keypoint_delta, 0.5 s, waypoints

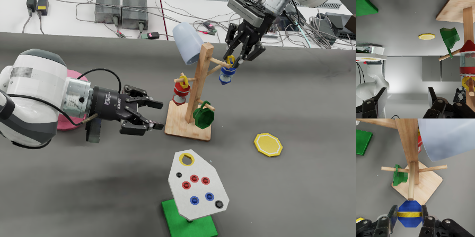R 245 538 720, -33 92 -22, -55 0 83, 38. L 34 557 484, 97 24 7, -8 2 100, 64. Camera 787, 11 75 65, 99 -14 0

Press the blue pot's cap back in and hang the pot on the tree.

R492498496479500533521499470 L500500500500500505501500496
